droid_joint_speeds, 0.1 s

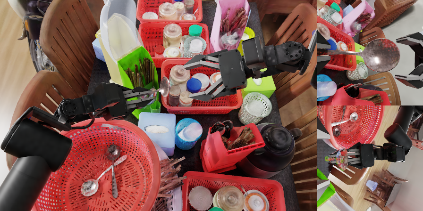R joints -113 -77 124 -120 -54 -5 29, 429 -133 405, 28 86 -43, 93 -12 35, 64. L joints -38 34 -45 -99 15 10 -49, 477 -33 309, 15 -92 -37, -93 0 -37, 12. Camera 142 35 880, 46 -14 -88, -30 -95 0

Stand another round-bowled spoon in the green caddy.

[0.42, 0.14, -0.44, 0.01, 0.00, 0.19, -0.18, 0.40, 0.01, 0.02, 0.00, -0.01, 0.00, -0.02, 0.00, 1.00]
